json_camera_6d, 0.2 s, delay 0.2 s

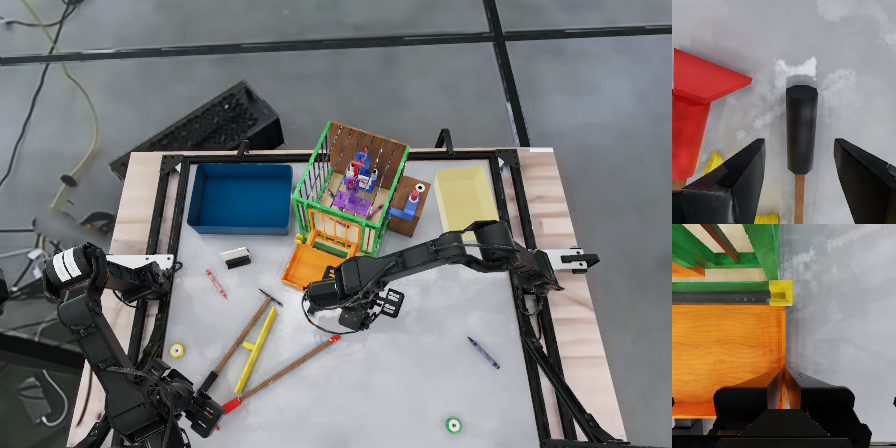R 64 169 1019, 8 24 97, 93 33 -16, 3. L -301 362 908, 12 25 96, -83 -50 23, 37. Camera 1026, -1 -40 -92
{"right": {"position": [0.064, 0.169, 1.019], "rotation": [0.362, -0.911, 0.196, 0.928, 0.334, -0.162], "gripper": 0.003}, "left": {"position": [-0.301, 0.362, 0.908], "rotation": [-0.537, 0.831, -0.146, -0.835, -0.498, 0.234], "gripper": 0.037}}

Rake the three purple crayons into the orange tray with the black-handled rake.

{"right": {"position": [0.069, 0.157, 1.024], "rotation": [0.360, -0.913, 0.193, 0.929, 0.332, -0.164], "gripper": 0.000}, "left": {"position": [-0.301, 0.362, 0.908], "rotation": [-0.536, 0.832, -0.147, -0.836, -0.497, 0.235], "gripper": 0.038}}
